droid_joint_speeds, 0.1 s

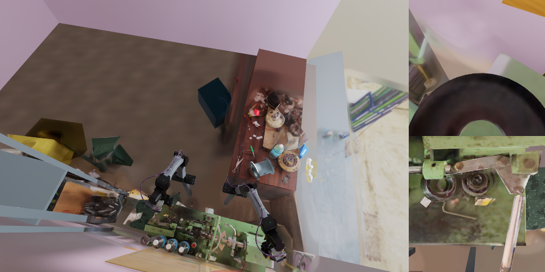R joints -12 77 97 -83 -6 -11, 275 -272 310, 47 0 -88, 1 -100 0, 93. L joints 34 100 109 -52 -1 -1, 390 490 320, 60 41 -69, 57 -82 0, 75. Camera 361 44 1713, -42 -10 -90, -23 97 0

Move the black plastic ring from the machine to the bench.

[0.00, 0.00, 0.00, 0.00, 0.00, 0.00, 0.00, 0.55, 0.04, -0.18, 0.07, -0.13, -0.31, 0.64]
